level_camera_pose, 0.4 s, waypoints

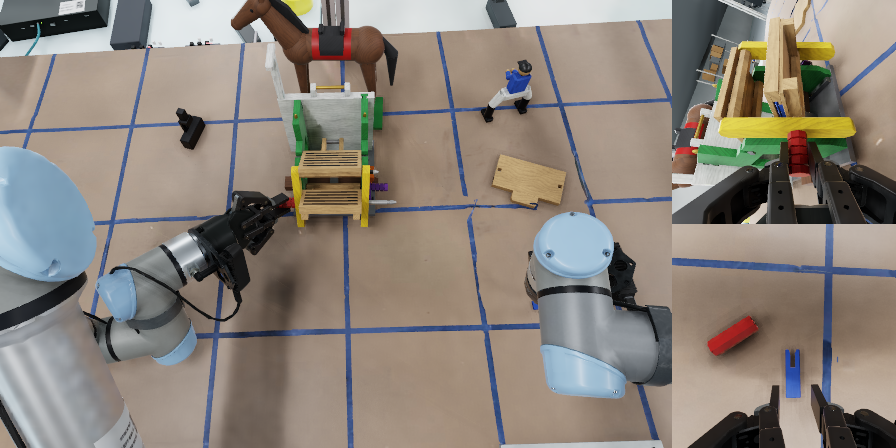R 318 755 180, 26 97 2, 9 0 -100, 31. L -136 701 351, 72 30 62, -1 90 -43, 20. Camera 791, -5 91 40, 100 5 0
R580689295526597502509500400031 L466675338572530562499590457020

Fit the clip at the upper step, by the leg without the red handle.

R581694295526597502509500400031 L466675338572530562499590457000
